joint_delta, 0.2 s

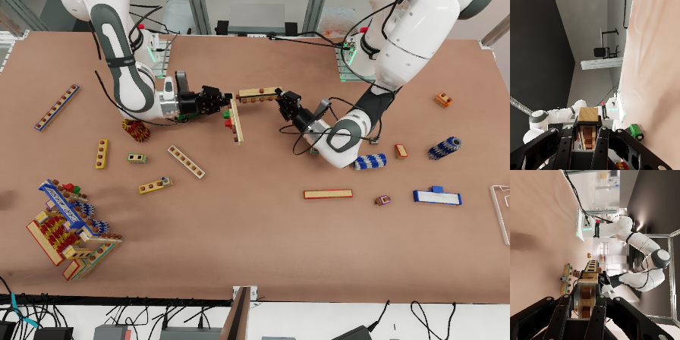R joints 66 20 -38 -141 108 93 114, 332 -74 213, -21 97 -12, -3 12 99, 31. L joints -13 40 -10 -113 -67 81 -113, 295 101 194, -74 -67 5, 3 -11 -99, 32. Camera 839 24 935, -32 0 -95, -1 100 0

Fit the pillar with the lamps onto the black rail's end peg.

R502492500495499504500469 L500500500500500501500468
